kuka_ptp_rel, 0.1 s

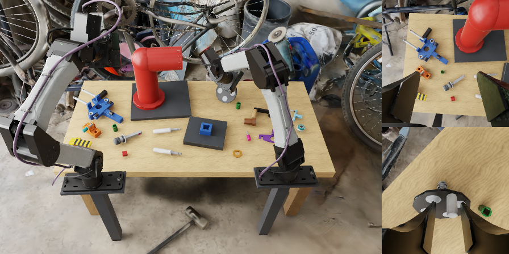R joints 29 126 86 -28 47 69, 459 -192 479, 57 -52 -63, -72 -68 -10, 38. L joints -21 58 75 -52 -18 -12, 271 278 769, 84 1 -54, 2 -100 0, 87. Camera -578 26 1402, 66 -3 -75, -4 -100 0

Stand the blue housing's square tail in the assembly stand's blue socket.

R: PTP_REL {A1 -0.03, A2 -0.07, A3 -0.02, A4 -0.05, A5 -0.02, A6 -0.04}
